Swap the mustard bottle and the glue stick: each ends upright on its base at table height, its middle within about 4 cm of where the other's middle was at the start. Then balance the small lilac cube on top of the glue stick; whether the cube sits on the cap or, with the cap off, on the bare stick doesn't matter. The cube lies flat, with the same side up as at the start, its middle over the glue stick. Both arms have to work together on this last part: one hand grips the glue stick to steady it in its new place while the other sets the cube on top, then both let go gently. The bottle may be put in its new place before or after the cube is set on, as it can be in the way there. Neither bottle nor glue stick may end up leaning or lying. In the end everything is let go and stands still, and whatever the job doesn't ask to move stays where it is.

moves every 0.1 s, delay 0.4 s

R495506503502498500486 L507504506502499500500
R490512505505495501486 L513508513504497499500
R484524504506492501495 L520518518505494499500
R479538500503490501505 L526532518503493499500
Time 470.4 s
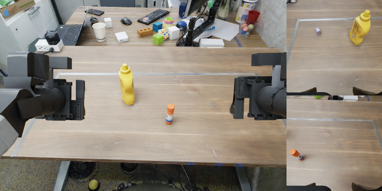C546 R565602332500566575600499501073 L443607334503569572600500496074

R479539499501489500500 L522542512499492500500
R478540499501488500500 L519548513497491500500
R477539500503488501500 L519548516499489501500
R476540500504487501500 L522548518500489501500
R475543499503486501500 L522551516499489502500
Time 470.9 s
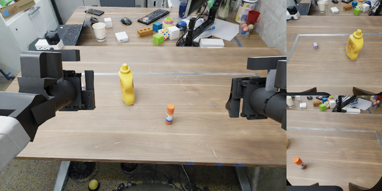C546 R561604337495555583600500506060 L451603343503555583600498498074

R474544499503486501500 L520551516499489503500
R474546499503486501500 L520550516500489503500
R474551498501486501500 L520550515500489504500
R474556497500486501500 L519552515500488505500
R474554497500486501500 L518551514500489505500
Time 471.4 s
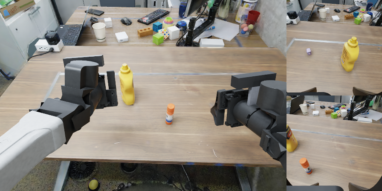C546 R555612341484543589598500518060 L461610353497546589600496505074

R472556497501485502500 L518548515501489505500
R471557498502484502500 L519542516503489505500
R476554493498486501500 L514533513502491505500
R477553491496486501500 L513525512502492504500
R479544492499487502500 L511518512503493503500
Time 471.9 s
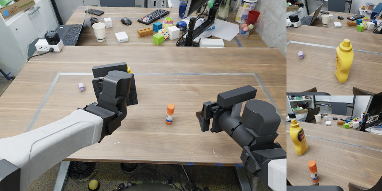C546 R545622347468525591594498533060 L474622365487535593599496516074

R479541492498488502500 L512517512503494503500
R482543489495490501500 L511520508501495503500
R484537489496491501500 L509521505500496503500
R487532489496492502500 L507519503499497503500
R489530488495493501500 L506518502499497503500
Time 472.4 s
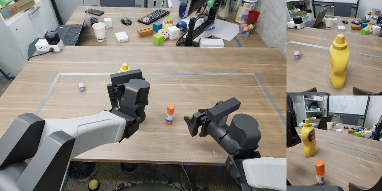C546 R537633351454512588588497547060 L481629372478528593597497524074

R490527488494494501500 L506516501499498503500
R491524489495495501500 L505516500498499503500
R490523491496495502500 L504516498497500503500
R490524491496495502500 L503516498497500502500
R491523491495495501500 L504516498497500502500
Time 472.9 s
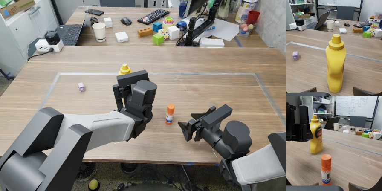C546 R533639352447508585585496553060 L483631375474525593596497528074

R493519492495496501500 L504516498497500502500
R494513493496497501500 L503514498497500502500
R495512493496498500500 L502508498
R495512493496498500500 L500503499
R496512494496498500500
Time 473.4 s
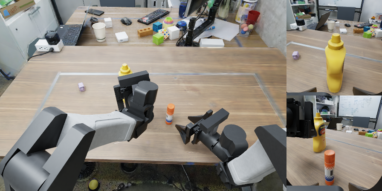C546 R531644352444507582583497556060 L484632375473524593596497529074

R497511494496498500500
R498508495497499500500
R499505496
R500505497
R501504497
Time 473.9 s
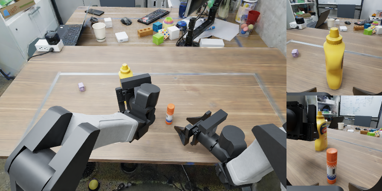C546 R530645351443507582582498558060 L484635374472525593596499529074

R501504497
R501503498
R501502499
hold
hold
R496505506 L497503509
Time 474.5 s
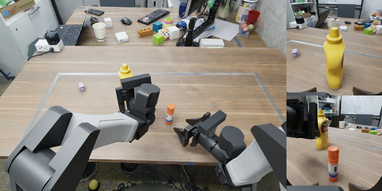C546 R530646350442509581581499558060 L484635374472526593596499529074

R491509512 L495506517
R486509519 L490508529500500501500
R484502527504501501500 L486507537
R486496530507502502500 L481502541
R488495530507503503500 L482499540
R490493527507504504500 L486497534
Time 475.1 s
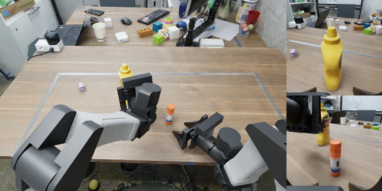C546 R528651350441513579580501560060 L485636377472526593596499529074

R491492525507504504500 L489500529
R493491522506503503500 L490502523
R495491521506503503500 L490503519
R498489517506503502500 L492502512
R499490513505503502500 L493502507
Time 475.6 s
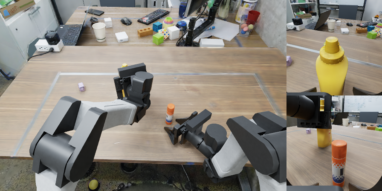C546 R522654356439509579579501561060 L481637391471525592595498531074

R500490511504503501500 L494501504
R500490510504503501500 L494502504
R500489510504503501500 L494502503
R500489510504502501500 L494502503
R500491509503502501460 L494502502500500501460
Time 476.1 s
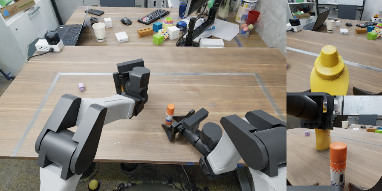C546 R519655360439506579579501561060 L479637397472525593596498529074

R500494506502501501460 L496502502500500501460
R501497503501501500460 L498502501500500500460
R500499501501500500476 L500501500500500500460
R500499500501500500477 L500501500500500500460
R500499500501500500477 L500501500500500500460
